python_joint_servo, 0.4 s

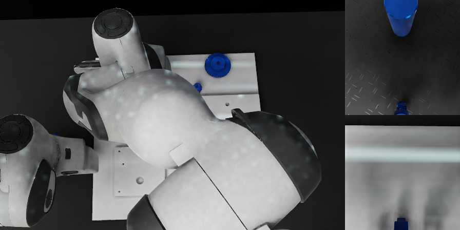R joints 41 43 -13 -105 16 146 64, 558 56 29, 0 0 -100, -1 -100 0, 27. L joints -3 16 -1 -159 2 175 39, 366 217 33, 0 -1 -100, 0 -100 1, 31. Camera 147 -23 1006, 32 -2 -95, -6 -100 0
right.servo_j([0.723, 0.757, -0.227, -1.828, 0.280, 2.554, 1.115])
right.gripper.move(0.027)
left.servo_j([-0.048, 0.285, -0.025, -2.780, 0.030, 3.058, 0.676])
left.gripper.move(0.031)

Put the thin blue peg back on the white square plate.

right.servo_j([0.726, 0.757, -0.230, -1.828, 0.277, 2.554, 1.115])
left.servo_j([-0.062, 0.298, -0.011, -2.775, 0.050, 3.073, 0.664])
left.gripper.move(0.033)
